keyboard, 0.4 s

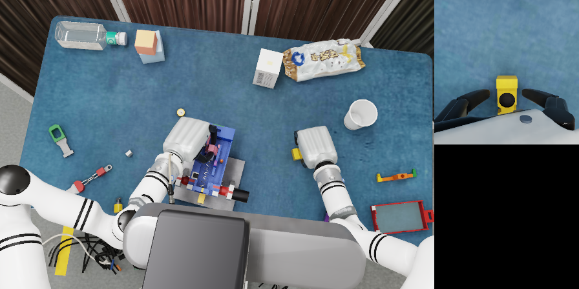R 226 1060 212, -17 98 -4, -22 0 98, 40, tips -10 69 130, -9 131 136, -15 88 81, -33 87 76, -52 92 73. L -11 950 196, 50 86 -13, 24 1 97, 15, tips -7 79 135, -5 118 142, 6 89 89, 23 90 84, 42 97 82. Camera 1105, 0 98 21, 100 0 0

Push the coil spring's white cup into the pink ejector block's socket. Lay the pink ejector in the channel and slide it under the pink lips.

R> z6 L> a1 f5 x6
